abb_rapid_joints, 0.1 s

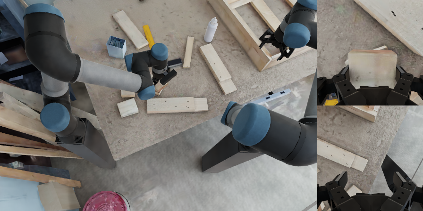R joints -204 -117 116 -89 -90 17, 325 -472 318, 0 1 -100, -66 -75 0, 85. L joints -252 -72 117 -135 -90 62, 282 27 63, 0 -1 -100, -71 71 -1, 74. Camera -309 20 1135, 39 0 -92, 5 -100 2
T_ROB_R: MoveAbsJ [-203.6,-117.3,116.2,-88.6,-89.9,17.3], vmax, fine, tool0;
T_ROB_R: g_MoveTo 84.9;
T_ROB_L: MoveAbsJ [-252.3,-71.9,116.6,-134.9,-90.1,62.5], vmax, fine, tool0;
T_ROB_L: g_MoveTo 74.5;

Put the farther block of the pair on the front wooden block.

T_ROB_L: MoveAbsJ [-252.3,-71.1,117.1,-136.1,-90.1,62.5], vmax, fine, tool0;
T_ROB_L: g_MoveTo 34.5;
